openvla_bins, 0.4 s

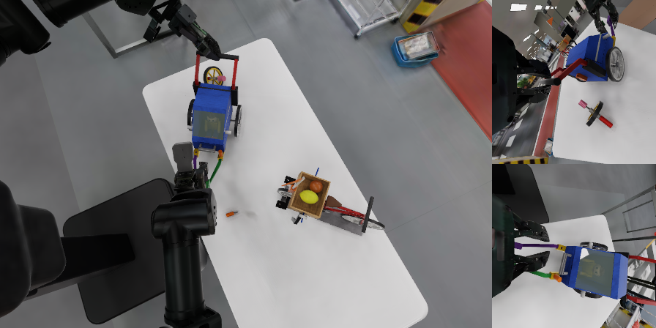R -174 3 838, -11 -33 94, 99 -10 8, 27. L -90 -350 792, 70 54 47, 13 -73 67, 16. Camera 899, 0 -24 -97

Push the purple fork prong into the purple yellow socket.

130 137 101 127 130 123 78 128 128 127 128 128 128 0
